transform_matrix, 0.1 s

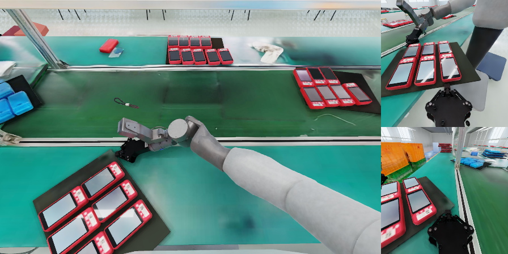R 354 277 10, -11 91 -39, 99 12 0, 0. L 24 349 10, 51 -73 -46, -82 -57 -1, 0. Camera 103 21 560, 56 -1 -83, -1 -100 1
right matrix: -0.052 0.992 -0.111 0.354 0.390 0.123 0.913 0.277 0.919 0.004 -0.393 0.010; gripper: 0.000
left matrix: 0.258 -0.821 0.510 0.024 -0.379 -0.571 -0.728 0.349 0.889 -0.005 -0.458 0.010; gripper: 0.000

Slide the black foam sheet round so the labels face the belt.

right matrix: -0.055 0.991 -0.122 0.348 0.388 0.134 0.912 0.282 0.920 0.002 -0.392 0.010
left matrix: 0.253 -0.828 0.501 0.022 -0.375 -0.561 -0.738 0.342 0.892 -0.001 -0.452 0.010
